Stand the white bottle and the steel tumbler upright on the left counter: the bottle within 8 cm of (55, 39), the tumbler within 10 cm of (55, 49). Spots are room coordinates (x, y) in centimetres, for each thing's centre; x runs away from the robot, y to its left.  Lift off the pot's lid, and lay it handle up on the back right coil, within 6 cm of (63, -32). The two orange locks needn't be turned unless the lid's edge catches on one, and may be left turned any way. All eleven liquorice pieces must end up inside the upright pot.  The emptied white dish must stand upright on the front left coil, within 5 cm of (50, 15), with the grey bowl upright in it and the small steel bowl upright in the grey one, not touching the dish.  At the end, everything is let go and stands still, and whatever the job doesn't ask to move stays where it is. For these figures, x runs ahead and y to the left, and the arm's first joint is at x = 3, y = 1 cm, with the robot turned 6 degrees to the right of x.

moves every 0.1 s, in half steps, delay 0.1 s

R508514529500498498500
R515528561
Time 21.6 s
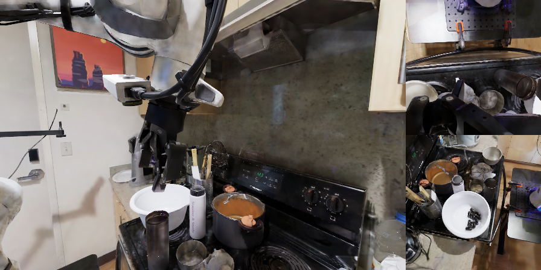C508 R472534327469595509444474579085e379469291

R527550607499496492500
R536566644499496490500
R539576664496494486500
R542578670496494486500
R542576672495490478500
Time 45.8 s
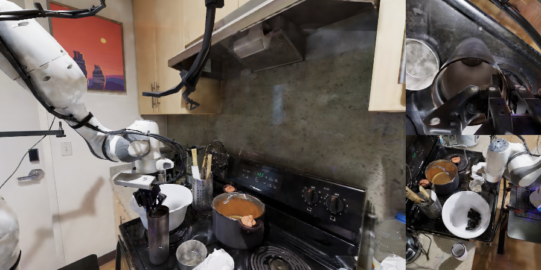C508 R452594392500600499405500531007e397463309

R498508500
R498508498
R498494498
R498482498
R497450496
R497420496
R497386496
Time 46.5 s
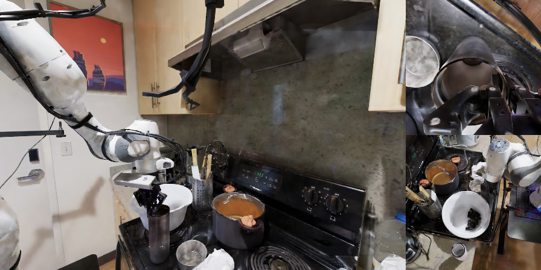C508 R452594392500600500405500531007e397463309

R498362498
R496388499
R494422499
R494456497
R494476497
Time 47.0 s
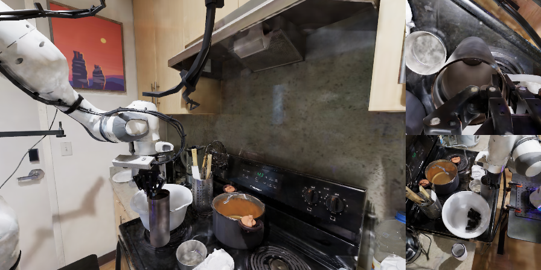C508 R452578392501600502405501531007e391465299

R494482497
R494482499
R494482499
R494482499
R494482499
R494482499
R496480501
R496482503
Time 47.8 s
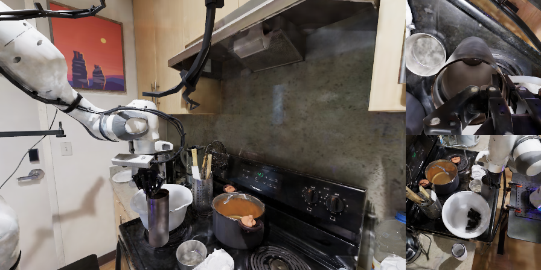C508 R452577392501600501405500531007e390465298

R498488502
R496492501
R496496501
R496496501
R496496501
R496496501
R496496501
R498496500
R498496502
hold
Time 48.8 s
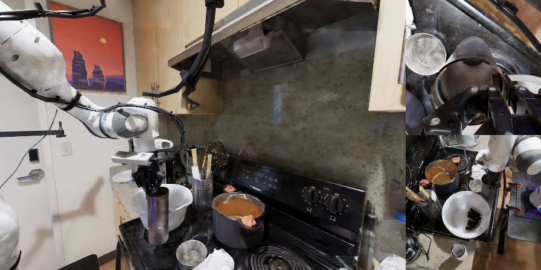C508 R452575392501600500405501531007e390465298

hold
hold
hold
hold
hold
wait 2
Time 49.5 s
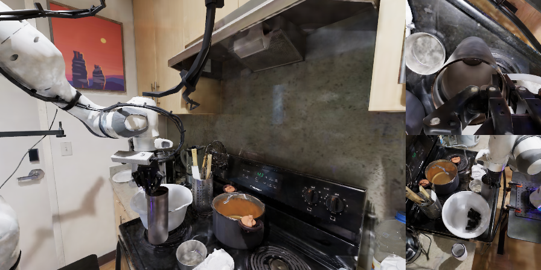C508 R451575392500600501405500531007e389465297

hold
R483470492
R466440485
R435400485
R413370488
R388364508
R374368526503506495493
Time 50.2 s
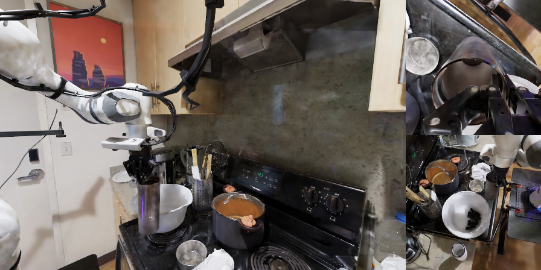C508 R442562391499600499404499529007e385468291

R367398559504506497493
R367426585502506498493
R377464614498506500493
R385490633496508501493
R398516652494508501493
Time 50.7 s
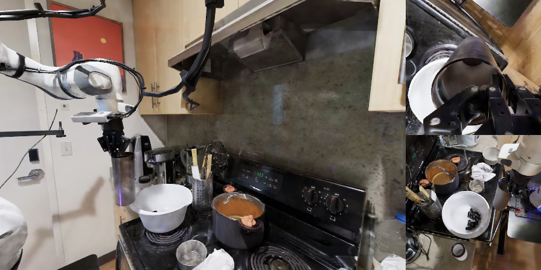C508 R416543402501600503404500528007e381470286

R406534667496508503493
R414548678496508503493
R419558683499508504493
R425564684498508502493
R431570687498508500493
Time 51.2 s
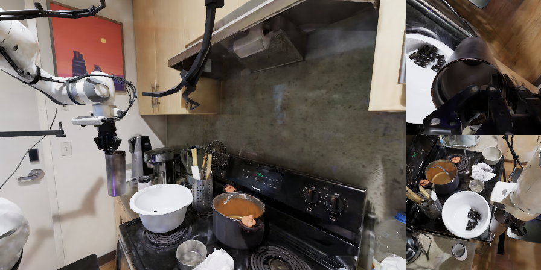C508 R397548428500600501404500529007e388465309

R436574689498506500493
R438580690500506500493
R444586692500506500493
R448592693500508500493
R461600693500508500493
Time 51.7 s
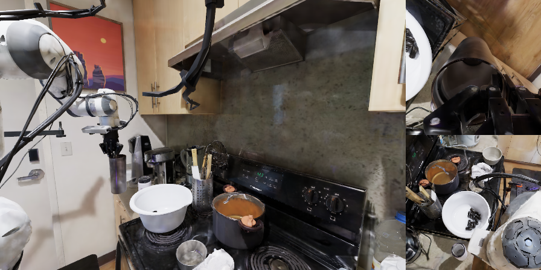C508 R385560457500600500404500528007e399468340

R468608692502508500493
R496620684502508498493
R519630675499508496493
R551636650499506496493
R576640625499506496493
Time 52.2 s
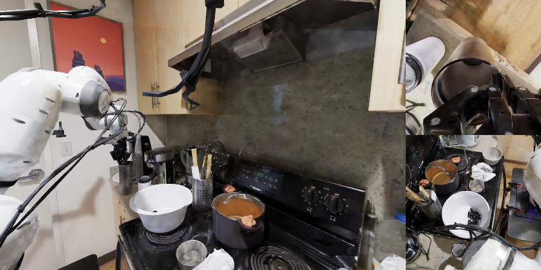C508 R382578487498600501404498529007e405486369

R565630586499504494493
R542618555501502494493
R513586535503500494493
R497560525503498494493
R495538519505498491493
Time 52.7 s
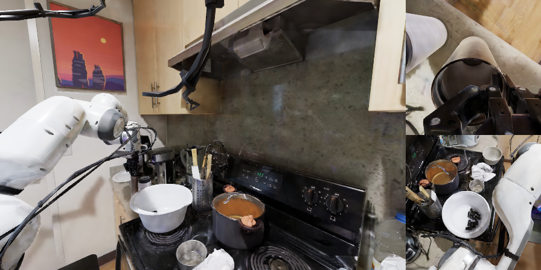C508 R392599497497600499406497533007e408502383

R497530519505498491493
R500528516505498491493
R502530514505498491493
R502530514505498491493
R502530514505498491493
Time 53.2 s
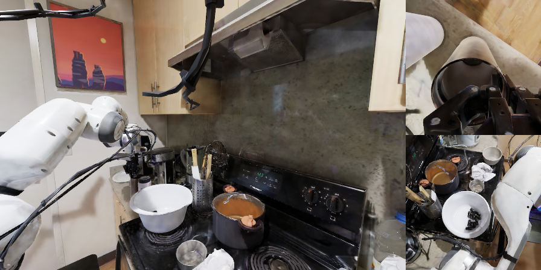C508 R391602498497600499405497532007e408504384

R502526514505498491493
R502524512505498491493
R502520512505498491493
R502518512505498491493
R502518512505498491493
R502518512505498491493
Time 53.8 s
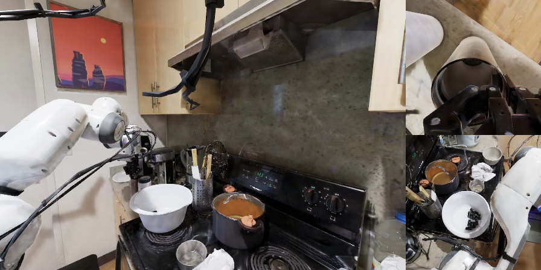C508 R391604499497600499405498532007e407505384

R499518508503500494493
R499514504
R502512502
R504512501
R504510501
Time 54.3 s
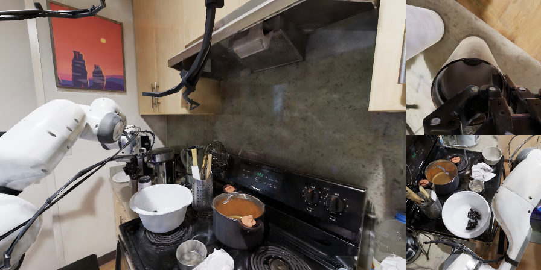C508 R391604500500600501405500530007e406505385

R502510502
R502510500
R502510500
R502510500
R502510500
R502510500
R502510500
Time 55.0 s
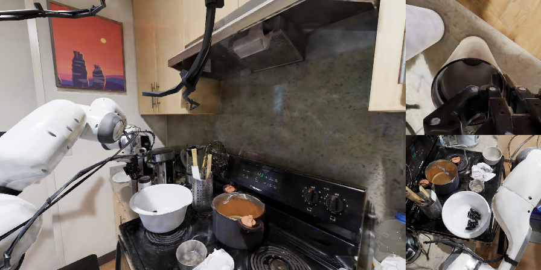C508 R391604500500600501405500531007e406505385

R500510500500500500523
R500510500500500500523
R500510500500500500522
R500504498498500500513
R495492497498500500505
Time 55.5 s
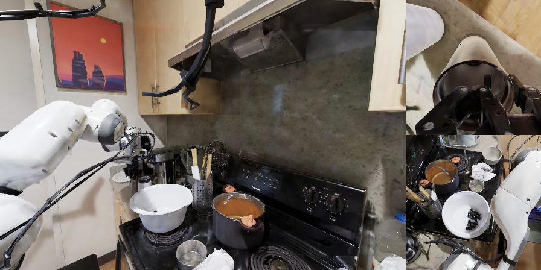C508 R392607500501600501405500532028e406506385

R496484499
R496482499
R496482499
R494484497
R494484497
R494484497
R494484497
R495454497
R495426497
R490388489498510500500
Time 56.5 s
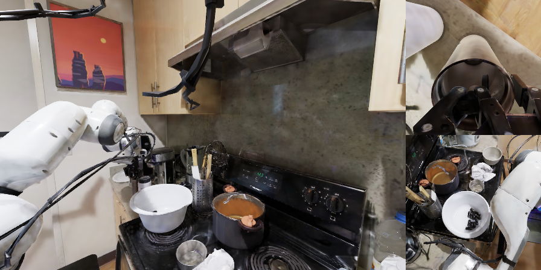C508 R392606501501600502405500532030e406506385

R483360480498520502500
R519366445496534503500
R556384413497542505500
R603418385495542505505
R634444364492540503505
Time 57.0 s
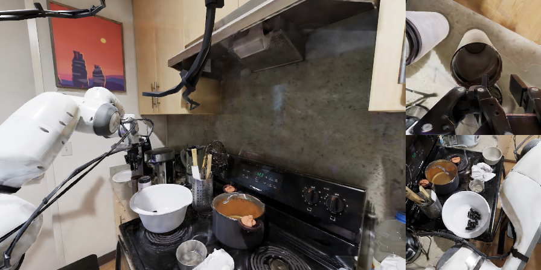C508 R395585499502600503411500546031e406497379

R647462356494536503505
R646472358496532503500
R638478359499528504500
R634478362499526504500
R632480364501522504500
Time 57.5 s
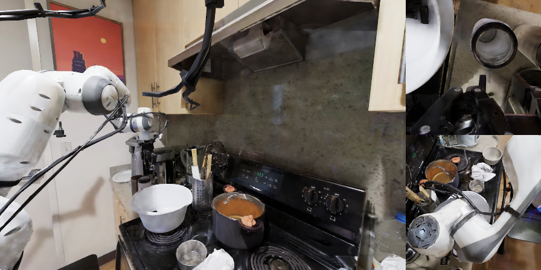C508 R426579481502600500424502565036e413483365

R631480369501518504500
R632482372503516504500
R630484377503516506500
R631488383503516506500
R632490389503516506500
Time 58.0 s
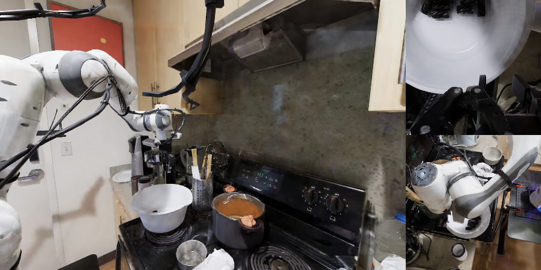C508 R456576461503600500436502576036e417476352

R633492395503516506505
R631494401503514506505
R632496407503514506500
R633496413503516506500
R638498422505516505500
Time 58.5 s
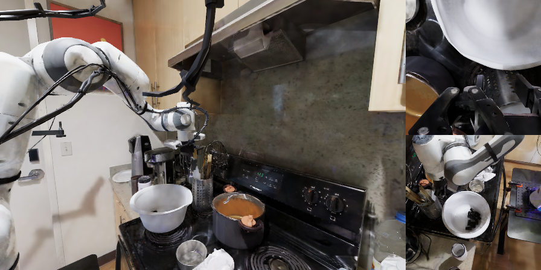C508 R486575442503600499447503585041e422474346

R642498432505516505500
R649506443505516505500
R653512450503516508500
R656518458503514508500
R656522462501514510500
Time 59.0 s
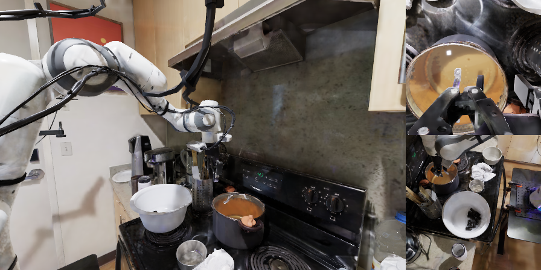C508 R516575427505600499459502591041e431477346

R638522475501512510500
R621520483503510510500
R575514500503504510500
R536506509503500508500
R508500513503496508500
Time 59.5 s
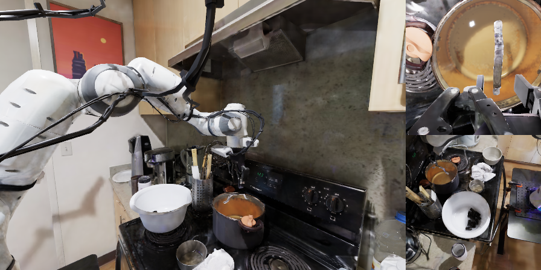C508 R540578421504600499469502595041e443487350

R493496511503496508500
R489494506503496508500
R488496504503496508500
R488496502503496508500
R488498502503496508500
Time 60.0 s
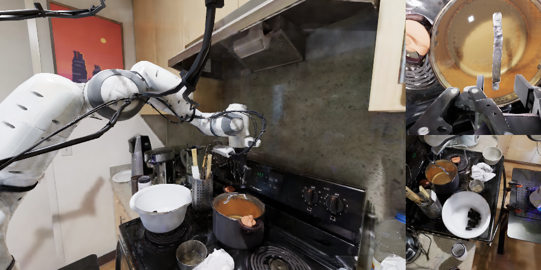C508 R542578422504600499469502595041e445489351

R488498502503496508500
R488498502503496508500
R488498502503496508500
R488498502503496508500
R490498501503496508500
R494498499501498506500
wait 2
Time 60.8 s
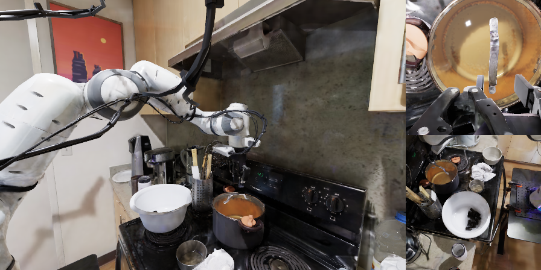C508 R540578422501600500467501595041e445489351

hold
hold
hold
hold
hold
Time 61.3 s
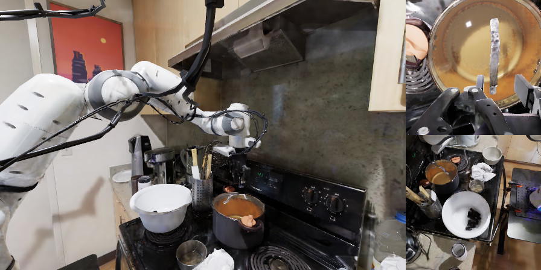C508 R540578422500600500467500595041e445490351

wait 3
R496520503500502500500
R492542503500506500500
R492562503502506500500
R494576503502508498500
R496576501501508496500
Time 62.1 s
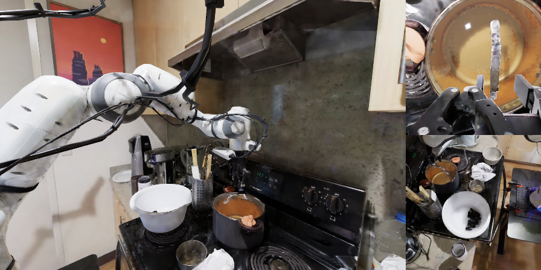C508 R540583422499600500468500595041e446491352

R496570501501506496500
R496546501501506496460
R496524501501506496460
R496508501501506496462
R496500501501506496471
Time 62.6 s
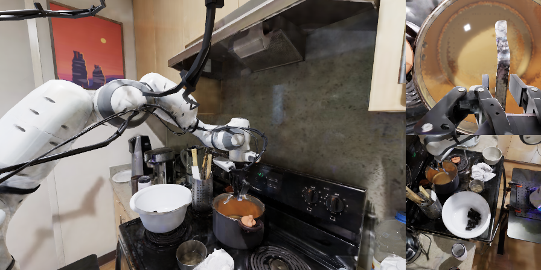C508 R540593422499600499468500595025e448494353

R496500501501506496480
R496500501501506496487
R496500501501506496487
R496500501501506496487
R496500501501506496490
R494500499
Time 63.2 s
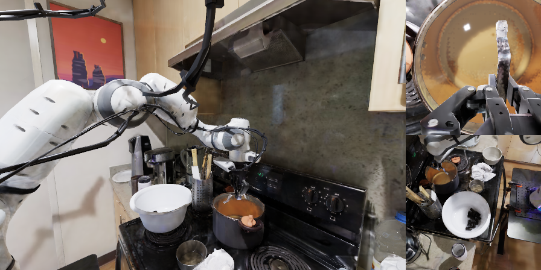C508 R540593422499600500469500595013e448494353

R494500497
R492500497
R492494499
R492490499
R492482501
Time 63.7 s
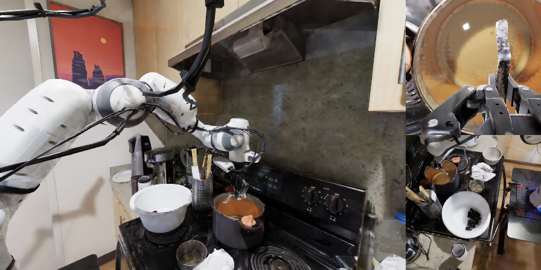C508 R540593423500600501470500595013e448493353

R492474503
R492462503
R494448503
R496422501
R497400496
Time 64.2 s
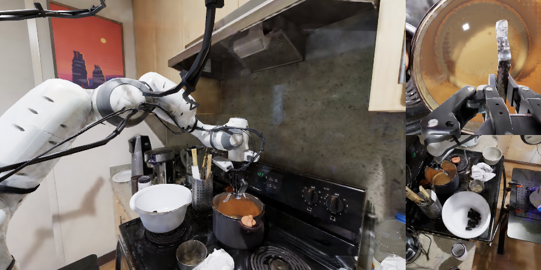C508 R539593424500600501470499595013e447493353

R501372490
R502356484
R500386484
R502422486
R502456488
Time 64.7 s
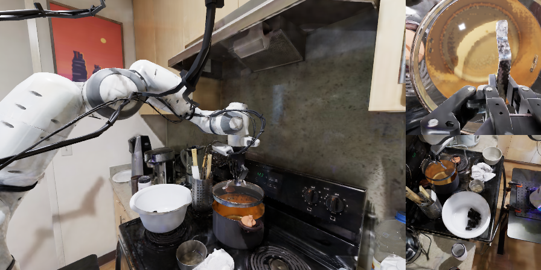C508 R539576423501600501471499596013e444489351

R503476492
R503480492
R505480493
R505480493
R505480493
R505480493
R505480493
R505480495
R506482497
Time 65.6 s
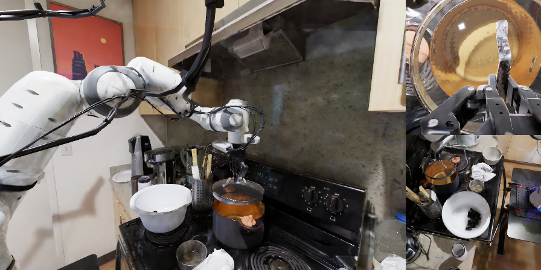C508 R539574422500600501471499596013e444488350

R504488499
R502494500
hold
hold
hold
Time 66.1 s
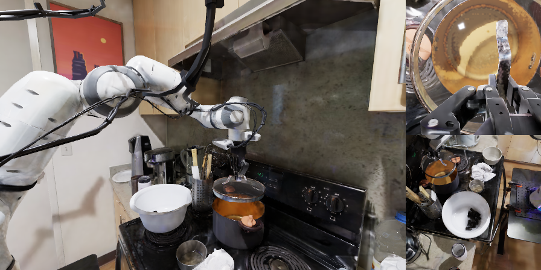C508 R539572422500600501471500596013e444488350

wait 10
R518492471
R536484440502504500490
R560472399502508502490
R576462368504510501490
R582456349505510503490
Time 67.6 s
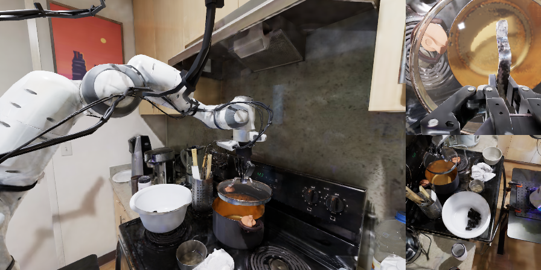C508 R546571413501600499472502596013e445488348

R582454347507512505490
R576462350509512505490
R575472356509512505490
R571498361509512505490
R570522365509514505490
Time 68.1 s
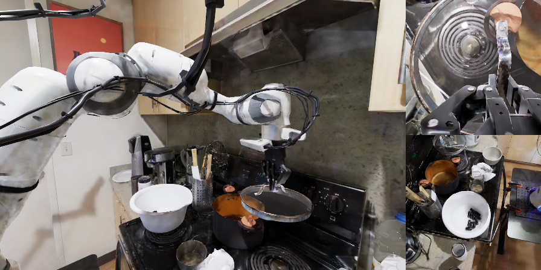C508 R563565381501600499479501598013e450488339

R564564382509512505490
R558598397509512505490
R550626424508508503490
R543640446508506499490
R524646472508504499490
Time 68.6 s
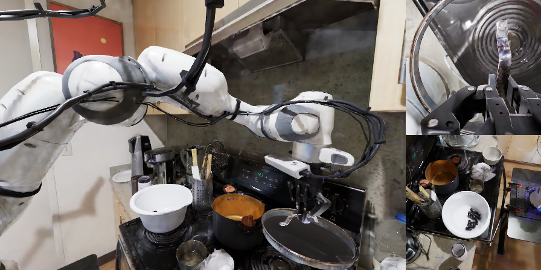C508 R573578356498600500486500599013e457492333

R506644487508502499490
R480628513508502499490
R458612534508502497490
R435584556508502497490
R419560572508504499490
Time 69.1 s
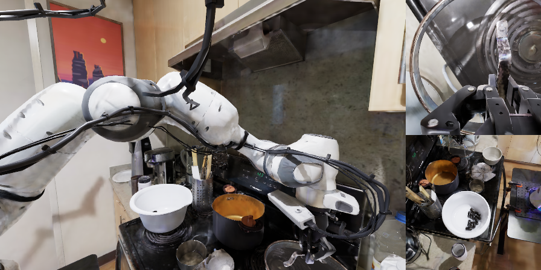C508 R573605354498600500486500599013e462499334

R425546571508506499490
R434538564508508499490
R455524539508510499490
R470516518506510499490
R480508505506510499490
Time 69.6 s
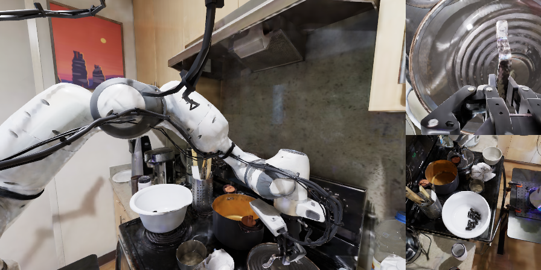C508 R564616365498600500483499599013e460498339

R486504502506510497490
R488504504508510497490
R488504504506510499490
R488504504506510499490
R486506504506510499490
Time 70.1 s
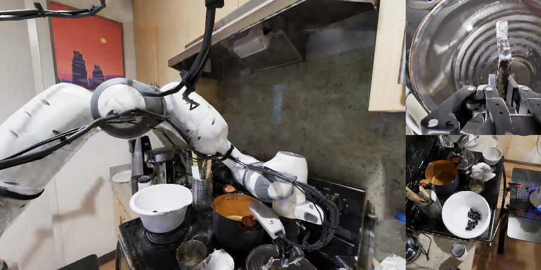C508 R563618365498600500483499599013e460498339

R486506504506510499490
R486504504506510499490
R486504504506510501490
R486504504506510501490
R486504504506510501490
R486504504506510501490
R486504504506510501490
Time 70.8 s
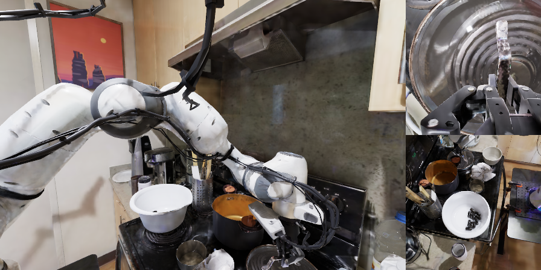C508 R563618365499600501483499599013e460498339

R488504504506508499490
R488502502504506499490
R490500501
R492498501
R494498501
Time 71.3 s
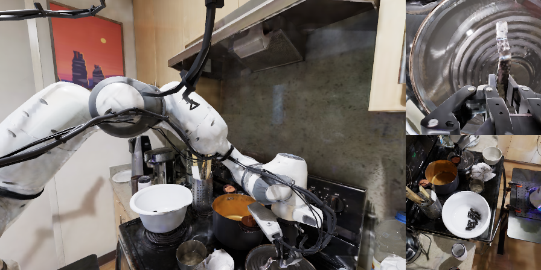C508 R562618365499600503487497599013e460498338

R494498501
R494498501
R496496501
R496496501
R496496501
R498496500
R498496502
R498496502
R498496502
R498496502
R498496502
R498496500500500500523
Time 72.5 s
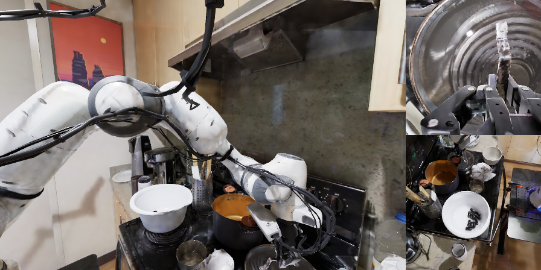C508 R562619365499600503487497599013e460497338

R498496500500500500523
R500496500500500500523
R498502498500500500515
R495510497500500502506
R494514497
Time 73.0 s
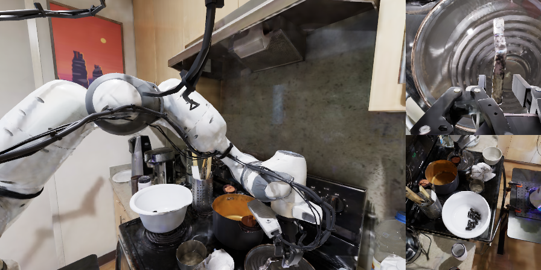C508 R562616366500600504487496599037e459496338

R494516497
R495514497
R495514497
R495514497
R496514499
R496514499
R495484497
R497452496
R469424480503500504500
R438404464507500505500
R384418454519500505500
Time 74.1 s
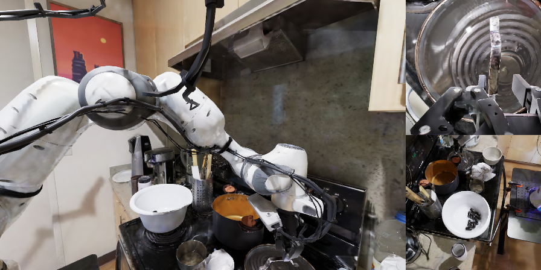C508 R562609366500600505488495599037e456492336

R341436450529498508500
R314460488542496508508
R308476525549496505508
R308486559547496502508
R315492575538496501500
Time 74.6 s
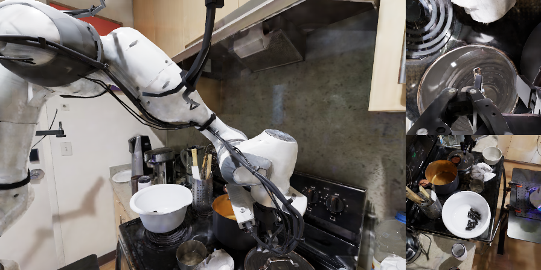C508 R537597365496596528491471595045e438475326

R317494574528496498500
R320492570522496497500
R323488563518498497500
R323486561516498496500
R324484557514498496500
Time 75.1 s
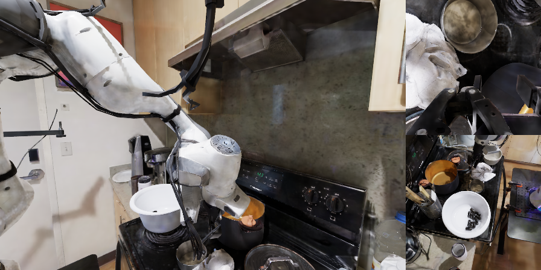C508 R504595381494589546493454588046e418466321

R326482555511498494500
R326482555511496494500
R328480554511498494500
R347480548509498495500
R368482541507498495500
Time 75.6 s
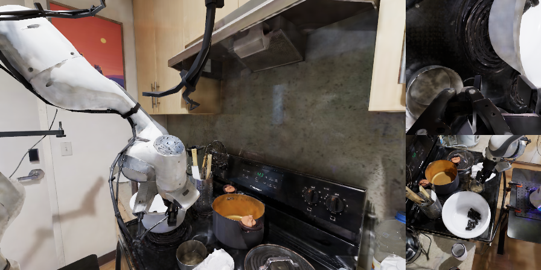C508 R470593394493585553492447584046e397463315

R419484526
R460488514
R491492507
R503496508
R504498512
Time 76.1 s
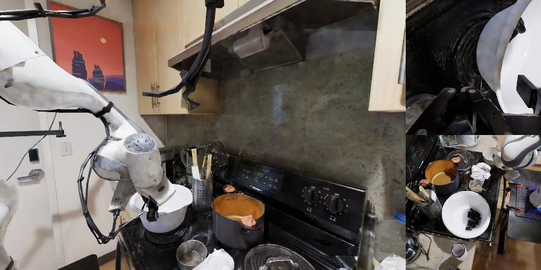C508 R456591396495584554490445583046e386464309

R504500512
R504500512
R504500512
R506498513
R506498513
R504498514
R504498514
R504498514
R501510522
R498522531
R497536537
R497546539
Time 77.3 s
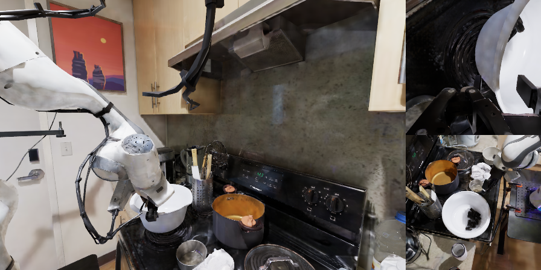C508 R456592397496583555492445583046e387464309

R500556544
R503562550500494500500
R506568554
R508572555
R510558543500496500460
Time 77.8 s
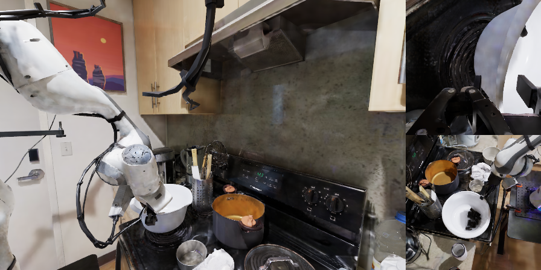C508 R453599403496583556493444582046e395463316

R511540533498496500460
R514524524500496498460
R513512518499496496465
R510508517501496496474
R508508513499494496483
